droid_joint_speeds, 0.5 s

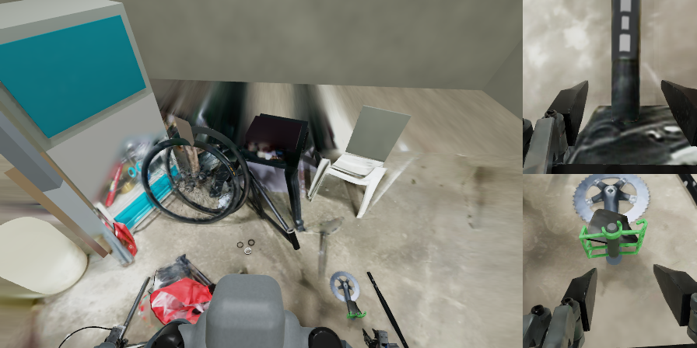R joints -145 32 49 85 64 23 -15, 138 -594 178, 69 0 -73, 1 -100 1, 50. L joints 115 -43 -45 -70 -26 11 10, 89 700 55, 31 30 -90, -10 -93 -34, 61. Camera -83 -20 1555, 68 0 -73, 2 -100 3

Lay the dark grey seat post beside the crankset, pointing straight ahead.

[0.00, 0.00, 0.00, 0.00, 0.00, 0.00, 0.00, 0.50, -0.19, -0.01, 0.12, 0.18, 0.04, -0.05, 0.03, 0.41]
